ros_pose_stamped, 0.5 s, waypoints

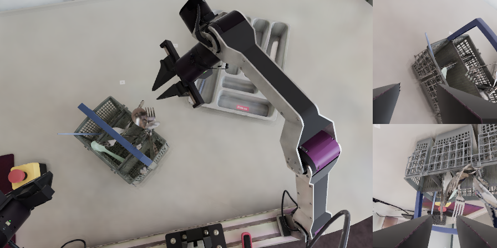R 379 22 230, -17 77 -62, -95 -29 -10, 24. L 229 308 219, 64 -18 -75, 15 -92 35, 39. Camera 147 -1 762, 26 -5 -96, -19 -98 0
right_pose: {position: {x: 0.3794, y: 0.0218, z: 0.2303}, orientation: {x: -0.736, y: 0.516, z: 0.323, w: 0.297}}
right_gripper: {position: 0.0242}
left_pose: {position: {x: 0.2292, y: 0.3084, z: 0.2186}, orientation: {x: 0.926, y: 0.133, z: 0.323, w: 0.142}}
left_gripper: {position: 0.0386}

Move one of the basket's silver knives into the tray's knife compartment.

right_pose: {position: {x: 0.3814, y: 0.0355, z: 0.2292}, orientation: {x: -0.716, y: 0.527, z: 0.353, w: 0.292}}
right_gripper: {position: 0.0237}
left_pose: {position: {x: 0.2293, y: 0.3083, z: 0.2186}, orientation: {x: 0.926, y: 0.133, z: 0.323, w: 0.142}}
left_gripper: {position: 0.0403}
